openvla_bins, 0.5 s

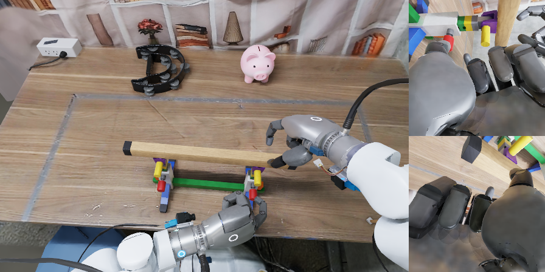R 151 38 623, -29 49 82, -10 84 -54, 38, tips -40 -141 235, -38 -188 235, -9 -140 134, 11 -142 126, 27 -153 114. L 106 157 679, 32 -49 81, 86 -21 -46, 32, tips -41 148 228, -40 188 228, -13 148 138, 9 151 137, 24 157 119. Camera 786, 0 -53 -85

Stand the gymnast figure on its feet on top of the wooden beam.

179 144 120 156 126 163 91 128 128 128 128 128 128 128 128 128 128 128 128 128 128 128 128 128 128 128 128 128 92 128 128 128 128 128 128 128 128 128 128 128 128 128 128 128
